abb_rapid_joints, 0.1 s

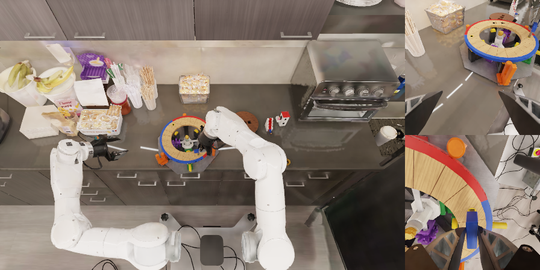R joints -140 95 115 -70 -83 -2 -58, 465 52 127, -8 35 -93, -98 -22 0, 13. L joints 48 -7 -55 -71 -46 19 -74, 467 423 174, 50 -62 -61, -78 -62 -1, 77. Camera -111 26 1234, 51 1 -86, 1 -100 -1
T_ROB_R: MoveAbsJ [-140.4,95.0,114.8,-69.9,-82.8,-2.4,-58.4], vmax, fine, tool0;
T_ROB_R: g_MoveTo 12.5;
T_ROB_L: MoveAbsJ [48.1,-7.4,-55.2,-71.1,-46.4,18.6,-74.0], vmax, fine, tool0;
T_ROB_L: g_MoveTo 76.7;

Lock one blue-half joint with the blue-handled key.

T_ROB_R: MoveAbsJ [-137.5,94.0,115.0,-75.1,-77.5,-9.1,-52.5], vmax, fine, tool0;
T_ROB_R: g_MoveTo 0.0;
T_ROB_L: g_MoveTo 77.2;
